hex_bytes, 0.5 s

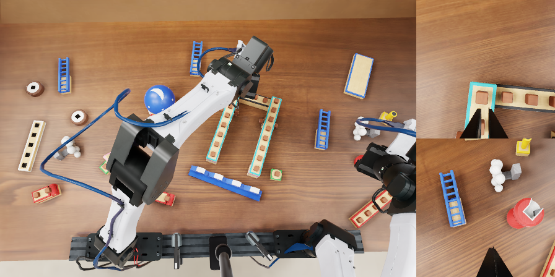R 390 587 148, 26 82 51, 89 -1 -45, 0. L 92 668 381, 14 86 48, 97 -3 -24, 5. Camera 780, 0 95 30, 100 0 0

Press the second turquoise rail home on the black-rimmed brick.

800800800800800800FFF7F57FC80480B80180DFFF
